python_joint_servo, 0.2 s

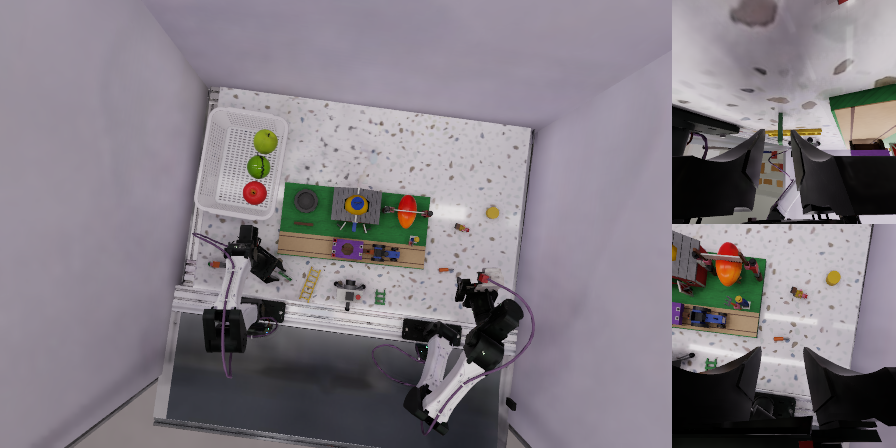R joints -27 47 62 -61 -27 -25, 207 -336 238, 75 12 -65, 15 -99 0, 53. L joints 6 82 38 -59 17 -55, 134 241 30, -19 -30 -93, 89 -46 -3, 35. Camera 274 52 1429, 4 1 -100, 13 -99 -1
right.servo_j([-0.471, 0.829, 1.079, -1.067, -0.469, -0.435])
right.gripper.move(0.053)
left.servo_j([0.112, 1.439, 0.655, -1.027, 0.289, -0.952])
left.gripper.move(0.035)

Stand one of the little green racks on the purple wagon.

right.gripper.move(0.054)
left.servo_j([0.107, 1.435, 0.651, -1.007, 0.298, -0.951])
